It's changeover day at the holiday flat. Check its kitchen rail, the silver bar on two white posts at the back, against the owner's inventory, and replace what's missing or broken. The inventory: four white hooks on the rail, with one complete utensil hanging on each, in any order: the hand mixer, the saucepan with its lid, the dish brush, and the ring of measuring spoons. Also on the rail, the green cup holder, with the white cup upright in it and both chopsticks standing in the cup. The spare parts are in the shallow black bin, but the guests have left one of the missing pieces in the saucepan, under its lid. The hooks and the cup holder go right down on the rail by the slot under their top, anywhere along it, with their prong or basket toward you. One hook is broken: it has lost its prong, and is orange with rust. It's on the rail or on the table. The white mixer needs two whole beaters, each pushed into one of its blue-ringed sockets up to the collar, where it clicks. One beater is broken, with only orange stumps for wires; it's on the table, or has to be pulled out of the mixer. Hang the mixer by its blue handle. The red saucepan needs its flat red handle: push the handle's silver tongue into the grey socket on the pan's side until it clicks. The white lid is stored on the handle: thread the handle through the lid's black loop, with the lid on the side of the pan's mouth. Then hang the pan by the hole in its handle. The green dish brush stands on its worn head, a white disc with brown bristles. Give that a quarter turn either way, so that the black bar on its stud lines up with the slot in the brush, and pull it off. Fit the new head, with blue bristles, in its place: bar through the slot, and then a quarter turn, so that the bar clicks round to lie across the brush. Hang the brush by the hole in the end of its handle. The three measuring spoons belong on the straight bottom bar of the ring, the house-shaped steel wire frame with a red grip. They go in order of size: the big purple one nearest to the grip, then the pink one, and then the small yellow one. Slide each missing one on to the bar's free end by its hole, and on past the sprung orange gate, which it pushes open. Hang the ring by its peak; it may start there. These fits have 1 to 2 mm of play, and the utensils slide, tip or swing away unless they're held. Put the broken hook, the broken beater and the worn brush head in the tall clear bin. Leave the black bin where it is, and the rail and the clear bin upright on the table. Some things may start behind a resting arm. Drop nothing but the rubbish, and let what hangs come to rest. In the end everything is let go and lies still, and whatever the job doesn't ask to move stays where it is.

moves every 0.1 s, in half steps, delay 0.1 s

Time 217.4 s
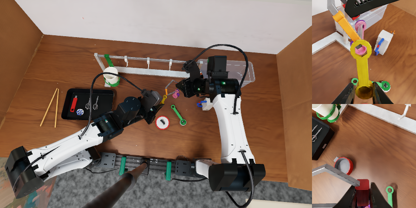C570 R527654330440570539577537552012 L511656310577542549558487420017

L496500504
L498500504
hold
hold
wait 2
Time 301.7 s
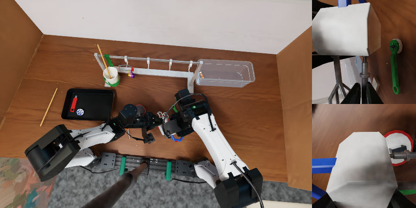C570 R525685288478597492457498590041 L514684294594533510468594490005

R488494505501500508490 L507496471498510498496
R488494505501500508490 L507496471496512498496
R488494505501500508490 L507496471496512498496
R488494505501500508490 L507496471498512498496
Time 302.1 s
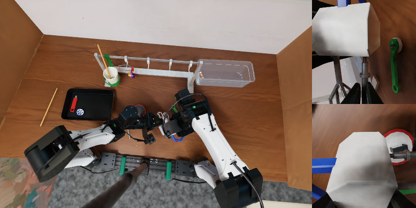C570 R526685288479597492457498590041 L514684294594534511467594490005

R488494503501500508490 L507496471498512498496
R488494503501500506490 L507496471498512498496
R488494503 L507496471498514498496
R488494503 L507496471496514498496
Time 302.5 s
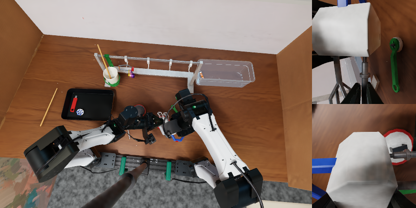C570 R526685289478597492457498590041 L514684294593534512467594490005

R488494503 L507496471498514498496
R488494503 L507496471498514498496
R488494503 L507496471496514498496
R488494503 L507496471498514498496
R488494503 L507494491496512498496
R488494503 L507494511496512498496
R488494503 L504494524496512498496
R490496503 L501494534500510498496
R492496499 L495494529504508498496
L492492519506508497496
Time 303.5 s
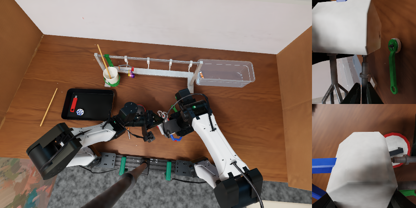C570 R522684289471595492456494590041 L513685297594535507466593487005

R518504502501502490490 L495488513506508495496
R524508504501502486490 L499488512506506497496
R524508504503502486490 L501488512506504497496
R524508504503502486490 L501488512506502497496
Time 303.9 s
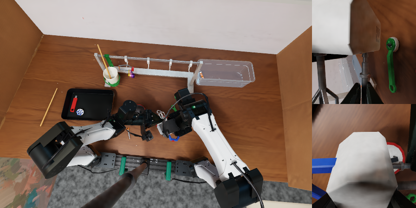C570 R521683289470595492456494590041 L512685297594535505466593488005

R522508502501502488490 L503486514506502495496
R518506500501502490490 L503486514506502495496
R510504501501500494490 L503486514
R506504499 L503488514
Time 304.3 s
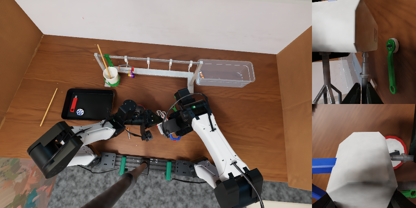C570 R523684290475597494456495590041 L512684297594533503467594490005

R502502498 L501492512
L501498508
L500500504
hold
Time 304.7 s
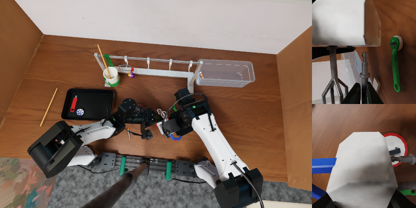C570 R524684290475597494456495590041 L512684298594533504468594491005

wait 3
L496496498
L491492495
L491492495
L494490497
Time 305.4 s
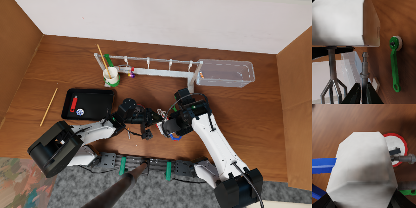C570 R524684290475597494456495590041 L512684298594533504468594490005

L494492497
L494494497
L494494497
L494494499
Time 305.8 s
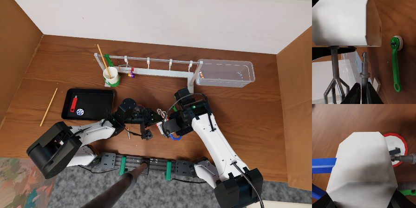C570 R524684290475597494456495590041 L512683298595532504468594491005

L494496499
L496502496
L498504496
L498506496
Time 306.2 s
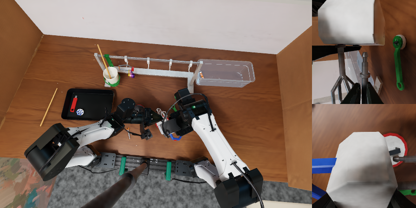C570 R524684290475597494456495590041 L512682298595532504469595491005

L498506496
L498506496
L498506496
L498506498
L498504498
hold
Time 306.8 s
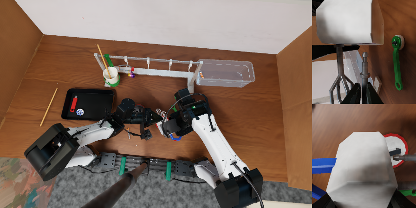C570 R523684289475597493456495590041 L511682298595532504468594491005

hold
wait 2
L501502494
L503502490
L503500492
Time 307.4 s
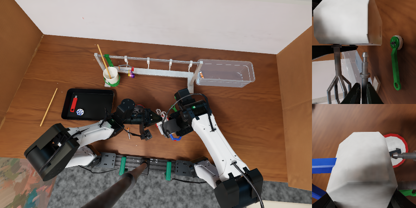C570 R523684289475597493456495590041 L511683297594533505467594490005

L506496495
L506496495
L505496493
L505496493
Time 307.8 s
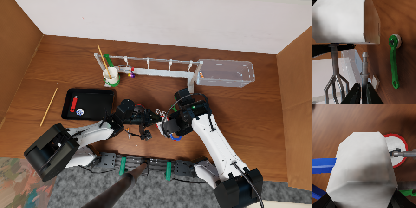C570 R523684289475597493456495590041 L511683298594533506467594490005

L505496493
L504496496
L502498498
hold
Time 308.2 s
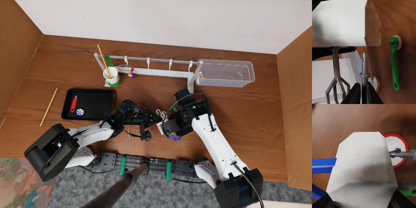C570 R523684289475597493456495590041 L511683297594533505468594491005

hold
hold
hold
L502498498
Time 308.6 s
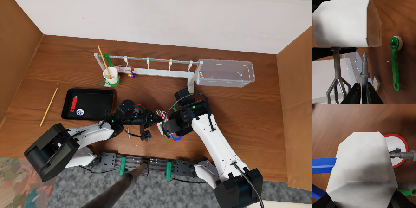C570 R523684289475597493456495590041 L511683297594533505468594490005

L502498496
L503498494
L502500496
L502502496
L502502496
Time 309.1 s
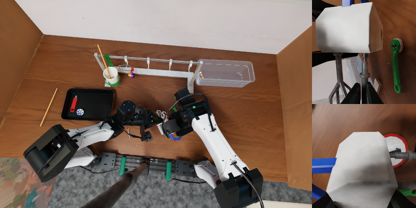C570 R523684289475597493456495590041 L512683296594532505468594491005

L502502496
L502502496
L502500498
L504500496
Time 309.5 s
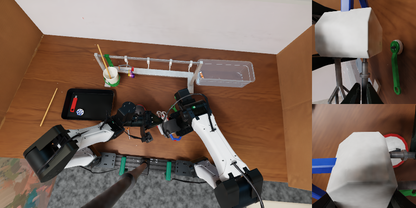C570 R523684289475597493456495590041 L512683295594532505468594491005

L505500489
L507502485
L508502483
L510504483
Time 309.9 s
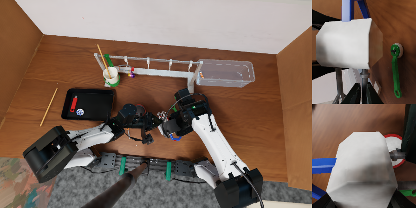C570 R523684289475597493456495590041 L513683292594533505468594491005

L507502485
L505502491
R498498504 L502500496
hold
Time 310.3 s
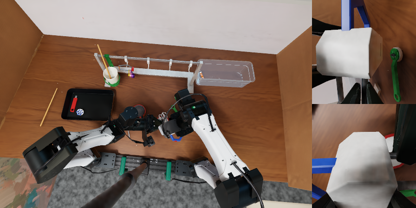C570 R524684289476597492456496590041 L514683290594533505468594491005

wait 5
L500500500500500500514
L500500500500500500514
L500500500500500500510
hold
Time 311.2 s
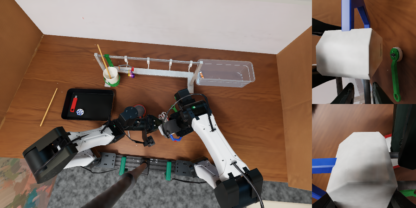C570 R524684289475597493456496590041 L514683291594533505468594491018

hold
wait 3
R509504505502518502490 L482496502498498502500
R515508509506534503490 L466494505
R522512520509566509490 L438484506496496500500
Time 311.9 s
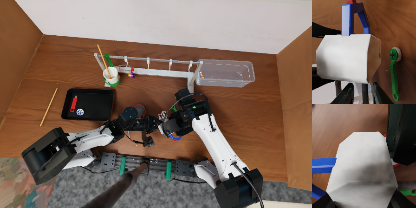C570 R524684291473596498461491592041 L512683290594534506467594489018

R527516528507592511490 L420482503494496501500
R531514533502612520490 L386486511482476500500
R536512537500622526490 L365494521470460499500
R531512547499626536490 L350488534462444498500
